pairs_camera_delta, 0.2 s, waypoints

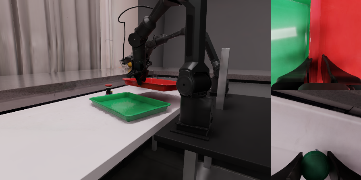R 6 -121 1158, -46 82 33, 31 -20 93, 36. L 26 -40 817, 6 81 58, 68 -46 57, 15. Camera 224, 1 -98 -19

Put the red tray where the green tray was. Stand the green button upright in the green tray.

R: position x=-2 y=-10 z=-2 rotation rx=-0.1 ry=+0.2 rz=+1.6 grip=-36 | L: position x=-1 y=-7 z=+12 rotation rx=+0.5 ry=+1.3 rz=+1.8 grip=-15
